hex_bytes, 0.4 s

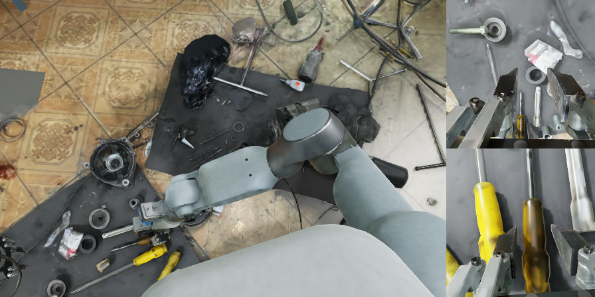R -219 1159 93, -44 86 -27, -30 14 94, 37. L -480 961 25, -1 100 0, -31 -1 95, 29. Camera 1183, 0 95 30, 100 0 0

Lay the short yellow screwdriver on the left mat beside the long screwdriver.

89E6D238D7597FD78FA08800800800800800800B31
